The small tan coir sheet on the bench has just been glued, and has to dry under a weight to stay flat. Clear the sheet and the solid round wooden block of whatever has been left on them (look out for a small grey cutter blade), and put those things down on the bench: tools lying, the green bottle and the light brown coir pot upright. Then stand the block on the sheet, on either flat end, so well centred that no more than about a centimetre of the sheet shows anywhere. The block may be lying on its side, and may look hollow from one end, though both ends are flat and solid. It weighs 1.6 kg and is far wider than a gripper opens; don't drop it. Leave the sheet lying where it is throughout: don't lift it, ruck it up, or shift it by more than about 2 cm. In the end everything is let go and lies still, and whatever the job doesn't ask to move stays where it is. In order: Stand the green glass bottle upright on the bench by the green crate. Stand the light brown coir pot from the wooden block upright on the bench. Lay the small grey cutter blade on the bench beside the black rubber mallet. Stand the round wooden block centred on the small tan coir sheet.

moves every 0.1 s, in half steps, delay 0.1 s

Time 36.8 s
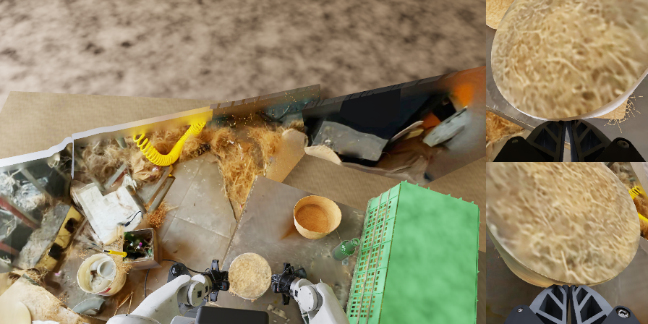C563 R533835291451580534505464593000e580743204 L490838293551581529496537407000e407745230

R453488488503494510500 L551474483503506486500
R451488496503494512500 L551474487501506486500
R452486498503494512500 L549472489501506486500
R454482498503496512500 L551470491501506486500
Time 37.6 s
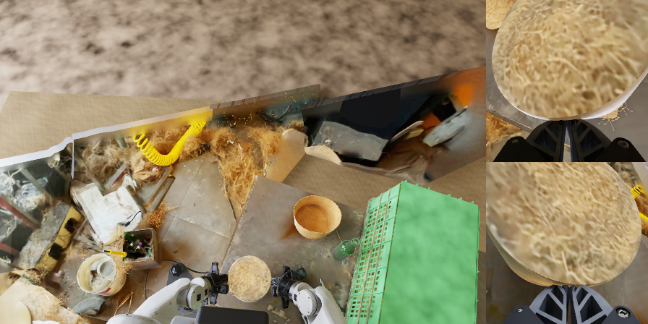C563 R533837289451580534505464593000e580743202 L490839292551581529496537407000e406745229

R452480500503494512500 L551470491501506486500
R454480498503494512500 L551470491501506486500
R454480498503496512500 L552470493501506486500
R452480500503496512500 L552470493501506486500
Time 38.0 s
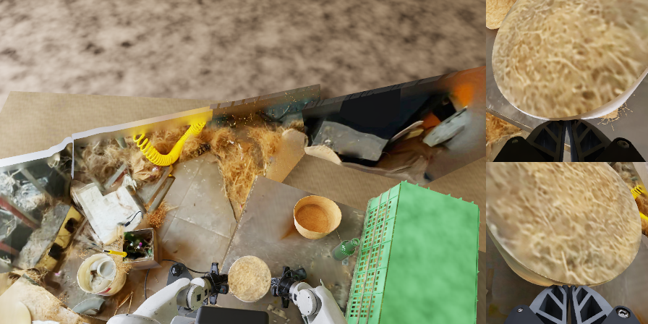C563 R533837289451581533505464593000e580743203 L490839292551581529495537407000e406745229

R452480500503496512500 L551470491501504486500
R454478500503494512500 L551470491503504486500
R454478500503494512500 L551470491503504486500
R454478500505494512500 L552470493501506486500
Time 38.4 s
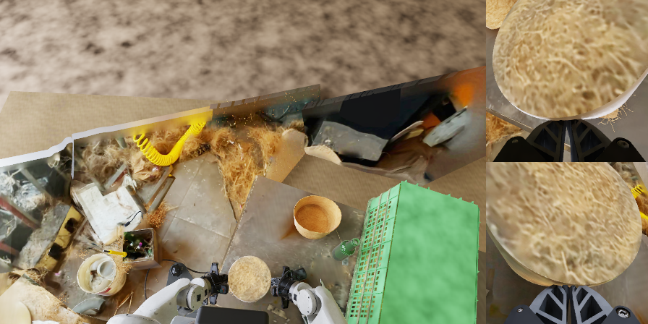C563 R533837289451581533505464593000e580743202 L490839292551581530496537407000e406745229

R454478502505494512500 L551470491501506486500
R454478500503494512500 L552470493501506486500
R452478500503494512500 L551470491501504486500
R452478500505494512500 L551470491501504486500
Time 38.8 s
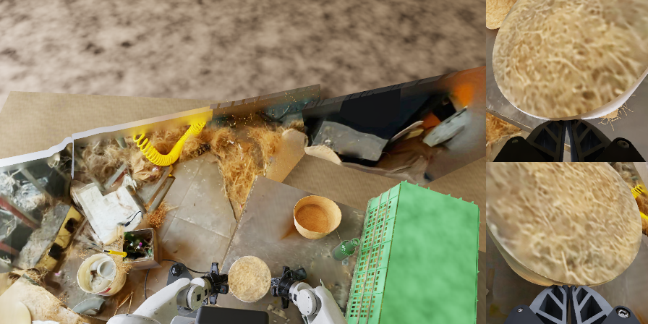C563 R533837289451581533505464593000e580743202 L490839292551581529495537407000e406745229

R454478502505496512500 L552470493503504486500
R454478500503494512500 L552470493503504486500
R454478498503494512500 L551470491501506486500
R454478500503496512500 L551470491501506486500
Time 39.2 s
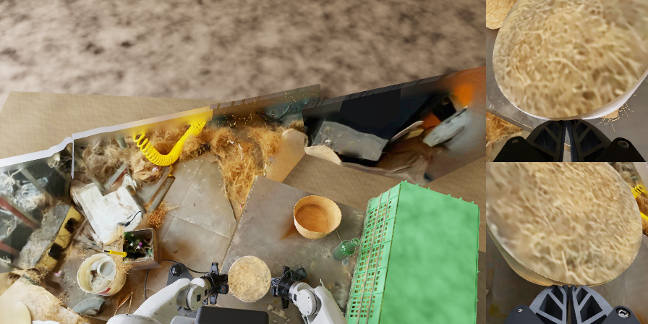C563 R533837289451581533505464593000e580743202 L490839292551581530496537407000e406745229

R454478502505496514500 L552470493501506486500
R454478502505496514500 L552470493501504486500
R454480500503494512500 L552470493501504486500
R454480498503494512500 L551468491501506486500
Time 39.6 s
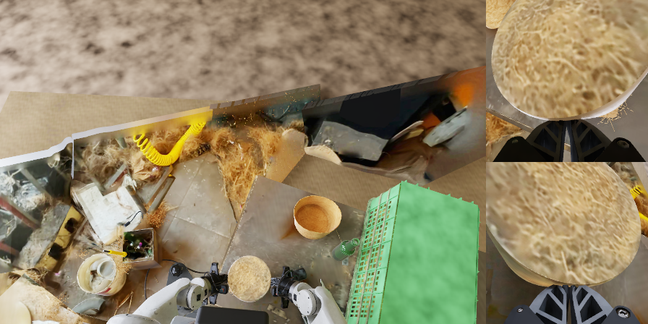C563 R533837289451580534505464593000e580743202 L490839292551581529495537407000e406745229

R454480500503494512500 L551468491501506486500
R454480500503496512500 L552468493502504484500
R454480500503496512500 L552468493502504484500
R454480500503494512500 L552468493501506486500
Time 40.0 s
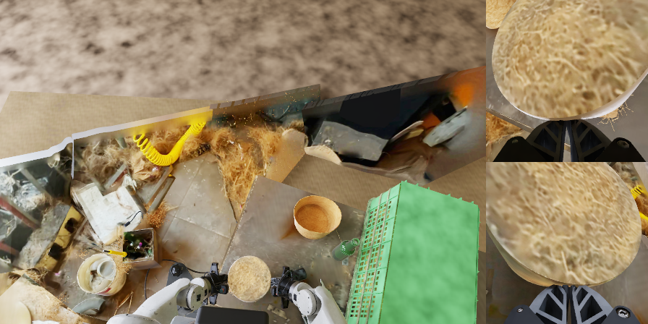C563 R533837289451581534505464593000e580743202 L490839292551581530496537407000e406745229

R452484498503494514500 L549472491501506488500
R449490497503494516500 L549474491503504490500
R449494497504496518500 L549476489503504492500
R449494497504496518500 L549476487501504492500
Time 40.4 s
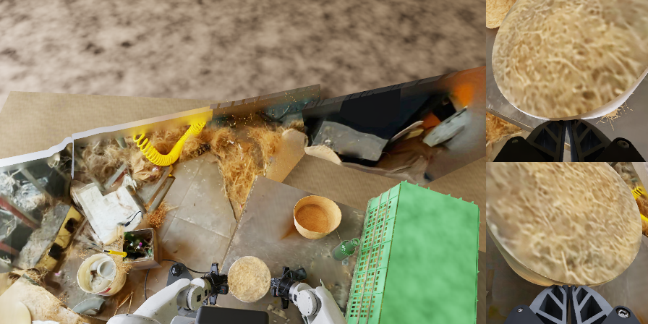C563 R533838289450580534505464593000e579743203 L489840292550581530495537407000e406745229

R456490498503496516500 L549476489501504488500
R457490496503496514500 L547478492501506486500
R463492495501494512500 L541482492501506486500
R467494495501494512500 L537484492499504488500
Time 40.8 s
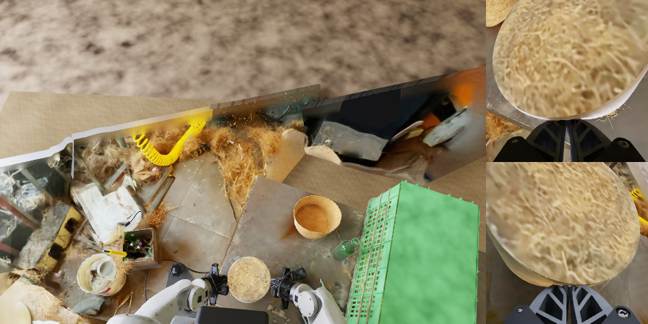C563 R533839289448578534506463593000e579744203 L489840292550581530494538408000e407745229

R473496494501496510500 L529488491499504488500
R481498494501496510500 L521490492499504490500
R491500493501496508500 L511492493499504490500
R501504492501498506500 L501496494499502492500
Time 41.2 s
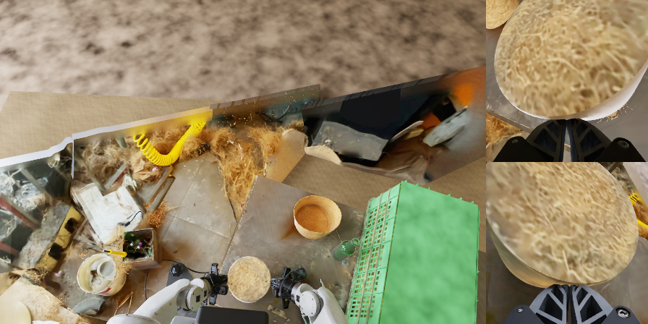C563 R533840289445576534506463593000e579744204 L489840292553580529494538408000e406745229

R509504493 L491498495
R517504492 L482500498
R516502497 L486500499
R508500499 L490500503
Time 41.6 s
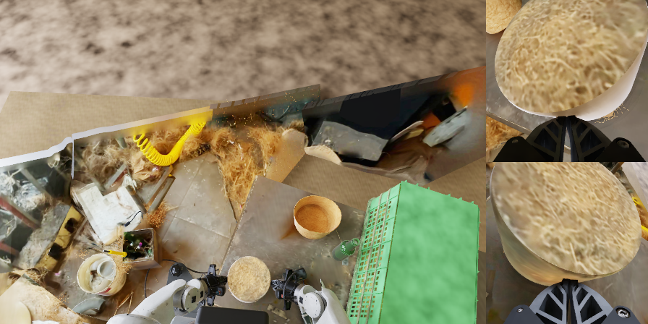C563 R535840288443575534506463593000e580743205 L488840291555578529495538408000e405744229

hold
hold
hold
hold
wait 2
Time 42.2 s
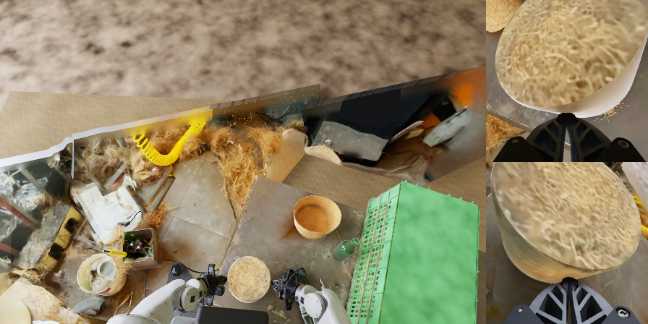C563 R535840288443575534506463593000e580743204 L487840291555578529495538407000e404744229

hold
R510496501 L492496501
R518492500 L484492501
R532468499 L468468503
R540444496 L460444502
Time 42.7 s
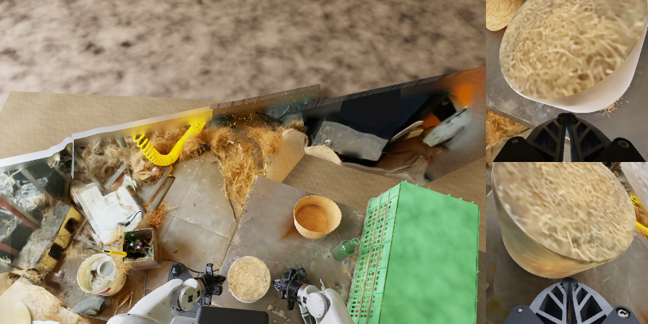C563 R537838288443575534507463593000e582741204 L485838291555578529495537407000e402742228

R540416498 L462416504
R534400495 L472396503
R522410496500498500540 L484406503502502498540
R514430497500498498540 L494428501502502498540
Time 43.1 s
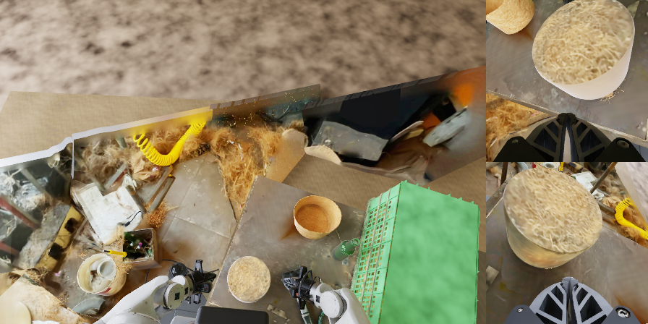C563 R545820288443575534507463593010e590732199 L477819292555578529495538408010e391731227

R504464500500500498540 L498464496500500500540
R500488500500500500540 L500488498500500500540
R500502496500500500539 L500500498500500500540
R500502498500500500525 L500502500500500500526
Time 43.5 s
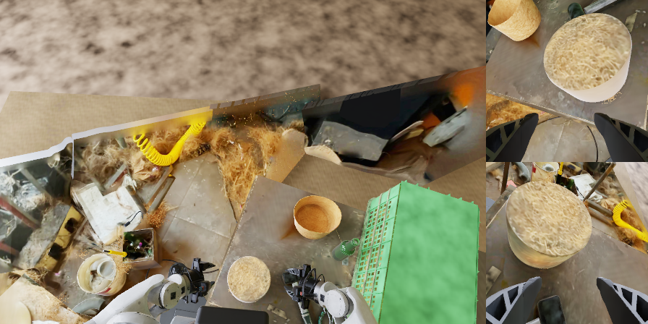C563 R546815288443575534506463593065e593729197 L476815292555578529495538408064e388727227

R500502498500500500509 L500502500500500500510
hold
hold
hold
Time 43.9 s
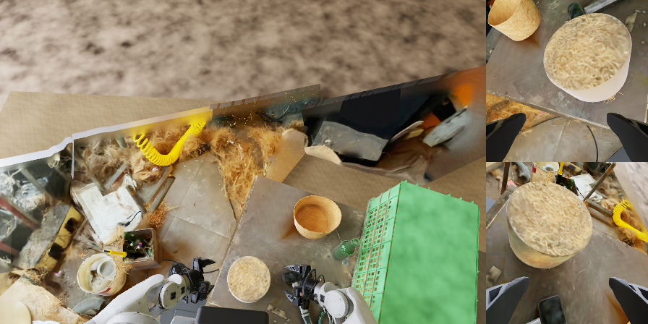C563 R546815287443575534506463593082e593729197 L476815292555578529495538408081e388727227

hold
hold
hold
hold
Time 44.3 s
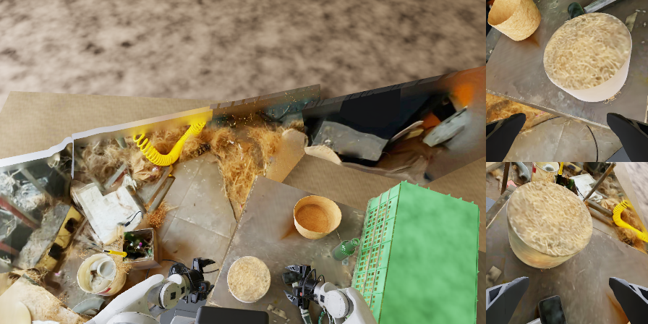C563 R546815287443575534506463593082e593729197 L476815292555578529495538408081e388727227

hold
hold
hold
hold
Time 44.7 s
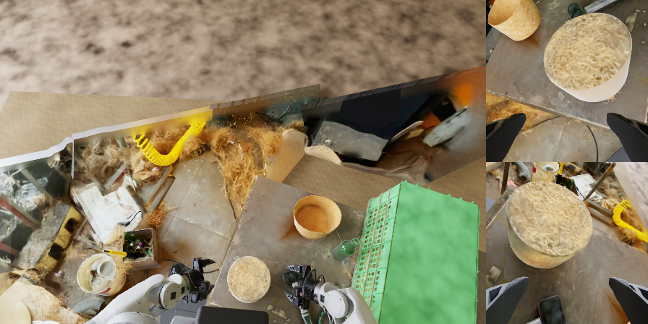C563 R546815287443575534506463593082e593729197 L476815292555578529495538408081e388727227

hold
hold
hold
hold
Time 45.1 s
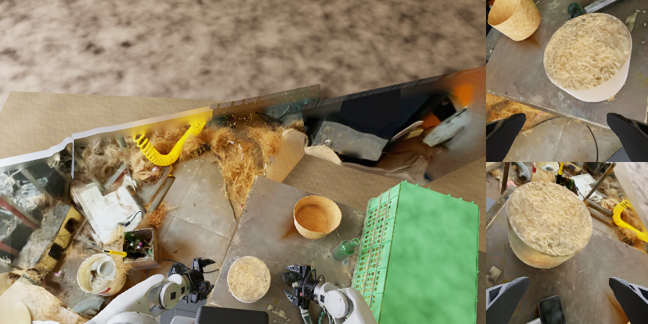C563 R546815287443575534506463593082e593729197 L476815292555578529495538408081e388727227

done
